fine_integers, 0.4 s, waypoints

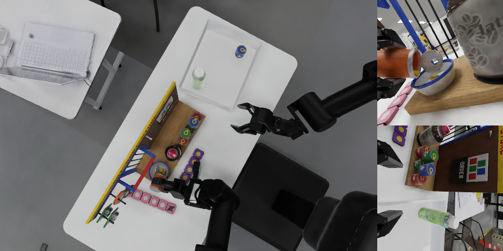R 420 -198 173, 82 12 -57, 15 -99 0, 74. L 566 191 90, 91 31 -29, -40 38 -84, 49. Camera 523 4 1151, 4 -8 -100, -88 -48 0
41975,-19845,17324,-27116,-2078,-14291,7443,56603,19066,9020,-12185,14501,-5054,4941

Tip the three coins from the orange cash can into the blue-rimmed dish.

41984,-19859,17303,-27111,-2072,-14298,7497,57281,18250,10340,-10803,15264,-4132,2755
